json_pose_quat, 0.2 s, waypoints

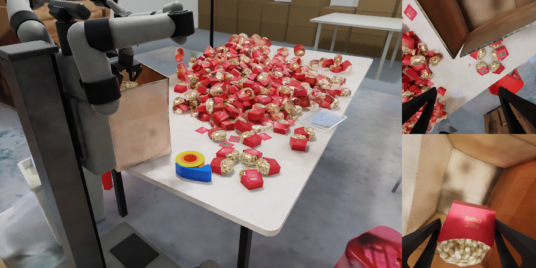R 213 90 293, -4 21 -98, 99 11 -2, 74. L 360 256 396, 9 -1 -100, -76 65 -8, 89. Camera -429 -899 705, 65 58 -49, 67 -74 0
{"right": {"position": [0.213, 0.090, 0.293], "rotation": [0.085, -0.662, -0.742, -0.066], "gripper": 0.074}, "left": {"position": [0.360, 0.256, 0.396], "rotation": [0.040, -0.418, 0.907, -0.026], "gripper": 0.089}}

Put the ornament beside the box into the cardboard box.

{"right": {"position": [0.207, 0.108, 0.233], "rotation": [0.082, -0.662, -0.743, -0.065], "gripper": 0.033}, "left": {"position": [0.356, 0.258, 0.394], "rotation": [0.053, -0.332, 0.942, -0.007]}}
